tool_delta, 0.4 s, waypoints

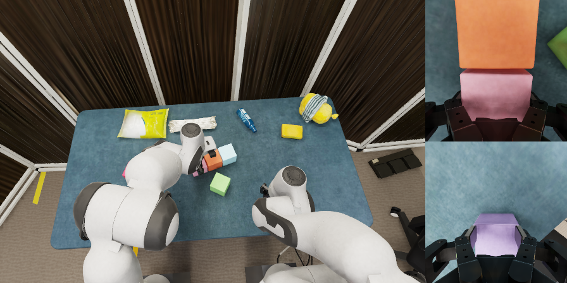R 227 1036 250, -1 100 0, 72 1 -69, 53. L -90 1085 436, -1 100 0, 36 0 -93, 66. Camera 1129, -2 89 46, 100 2 0

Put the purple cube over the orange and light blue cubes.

R497500502500500500532 L500501501501500500519
